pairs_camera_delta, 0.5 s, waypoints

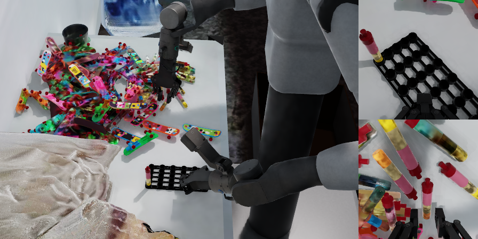R -44 -64 1522, -10 87 48, 93 26 -28, 22. L 8 153 1292, -57 8 81, 69 -50 53, 0. Camera 1010, 0 -74 -68

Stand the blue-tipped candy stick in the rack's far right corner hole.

R: position x=+2 y=+12 z=+12 rotation rx=-0.2 ry=+0.5 rz=+0.1 grip=-22 | L: position x=+0 y=+0 z=+0 rotation rx=+0.0 ry=+0.0 rz=+0.0
